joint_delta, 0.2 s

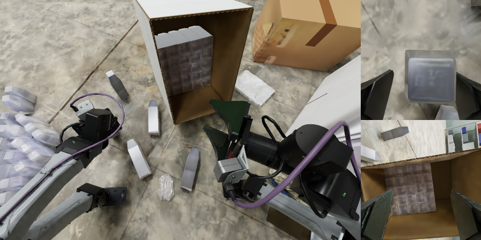R joints 46 44 62 -28 -14 -72, 192 -98 384, 48 86 -18, 39 -3 92, 87. L joints -19 65 38 -25 -36 -37, 279 301 109, 65 40 -64, 51 -86 -2, 87. Camera 54 -6 728, 37 -4 -93, -5 -100 3

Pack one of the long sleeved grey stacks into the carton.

L505524528500500499481
